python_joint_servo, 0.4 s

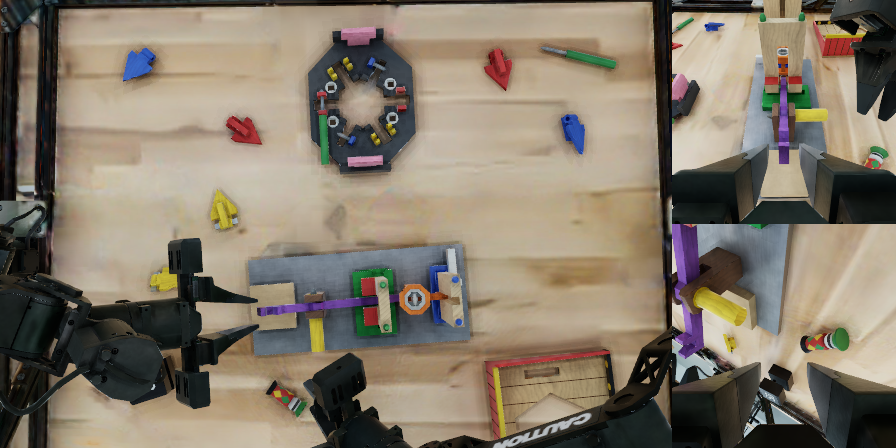R joints 29 129 99 -33 35 2, -171 47 88, 31 61 -73, -86 -15 -49, 36. L joints -21 72 26 8 -21 165, -65 125 118, 6 -82 -57, -100 -6 -1, 26. Camera 3 -4 870, 5 3 -100, 0 -100 -3
right.servo_j([0.513, 2.249, 1.733, -0.574, 0.617, 0.028])
right.gripper.move(0.036)
left.servo_j([-0.372, 1.261, 0.459, 0.132, -0.359, 2.887])
left.gripper.move(0.026)

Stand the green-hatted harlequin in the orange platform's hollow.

right.servo_j([0.544, 2.335, 1.856, -0.671, 0.647, 0.390])
right.gripper.move(0.037)
left.gripper.move(0.027)
